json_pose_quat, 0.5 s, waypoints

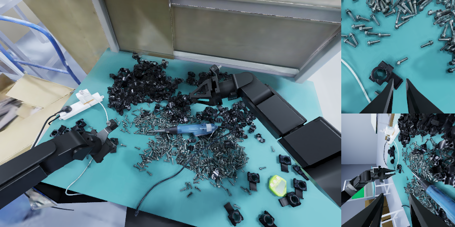R 540 -61 181, -3 92 -39, 15 -38 -91, 38. L 399 250 54, 27 -29 -92, -70 -72 2, 18. Base. Camera 218 25 629, 50 0 -87, 0 -100 0
{"right": {"position": [0.540, -0.061, 0.181], "rotation": [0.551, -0.831, -0.070, -0.026], "gripper": 0.038}, "left": {"position": [0.399, 0.250, 0.054], "rotation": [0.085, 0.908, -0.366, 0.184], "gripper": 0.018}, "base": [0.000, 0.000, 0.000]}

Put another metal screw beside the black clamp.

{"right": {"position": [0.540, -0.062, 0.181], "gripper": 0.039}, "left": {"position": [0.406, 0.235, 0.056], "rotation": [0.117, 0.807, -0.555, 0.165], "gripper": 0.019}}
